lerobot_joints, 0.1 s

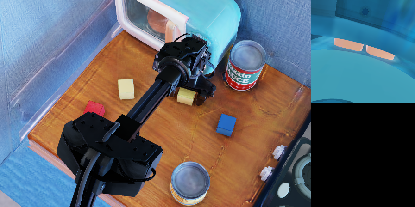R joints 9 43 -19 0 64 -9, 429 70 23, 0 0 -100, 31 -95 0, 45. Camera 105 -104 781, 32 25 -91, 61 -79 0
{"j1.pos": 9.0, "j2.pos": 43.0, "j3.pos": -18.8, "j4.pos": 0.2, "j5.pos": 64.4, "j6.pos": -9.4, "grip.pos": 88}

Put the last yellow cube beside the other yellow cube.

{"j1.pos": 10.2, "j2.pos": 38.8, "j3.pos": -18.5, "j4.pos": 0.8, "j5.pos": 68.1, "j6.pos": -10.7, "grip.pos": 100}
